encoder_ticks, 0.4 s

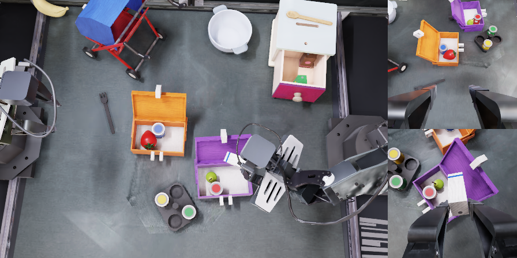R joints 32 -17 39 -40 55 79, -64 -141 168, 30 53 -79, 89 -45 3, 23. L joints -4 -54 43 6 64 -3, 1 254 263, 2 -62 -78, -100 -2 -1, 42. Camera -196 -25 939, 26 0 -97, 4 -100 1
2408,1859,2493,1592,2671,2946,23,2002,1432,2534,2114,2773,2009,42

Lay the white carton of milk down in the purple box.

2469,2047,2555,1386,2578,3351,0,2002,1432,2534,2114,2773,2009,42
